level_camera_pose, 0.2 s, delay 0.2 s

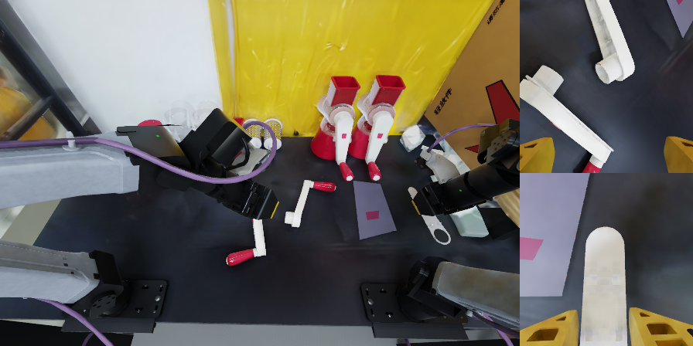R 391 472 270, -9 97 23, 97 3 26, 27. L -2 424 248, 58 80 13, 70 -41 -58, 62. Camera 553, 0 79 61, 100 0 0
R598618318491597523597503526027 L500606312558580513570459442062

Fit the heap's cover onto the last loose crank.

R586608322481592535598517509022 L504599313575564517550462422062
